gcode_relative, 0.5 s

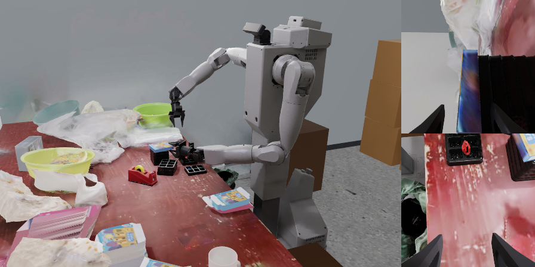R 422 -456 159, 5 57 -82, 100 -10 0, 49. L 528 -259 97, 59 -81 1, 0 -1 -100, 46. Camera 1049 1700 920, -32 -88 -34, -94 34 0

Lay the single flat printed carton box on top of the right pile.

T1 G91 G1 X0.0 Y0.0 Z0.0 A0.0 B0.0 C0.0 S49.8
T2 G91 G1 X-12.5 Y9.7 Z5.3 A0.0 B0.0 C-0.2 S48.3
